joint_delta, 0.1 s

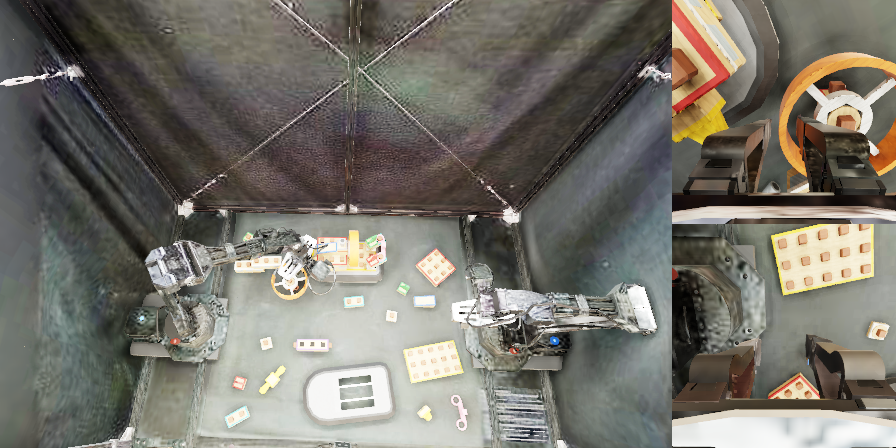R joints -2 -45 45 0 89 88, 2 -335 198, 0 0 -100, -1 100 0, 40. L joints 32 12 21 0 57 63, 195 155 57, 0 0 -100, -85 52 1, 21. Camera -219 19 1228, 44 2 -90, 3 -100 0

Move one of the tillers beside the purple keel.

R500500500500500500501 L500482485500532500501
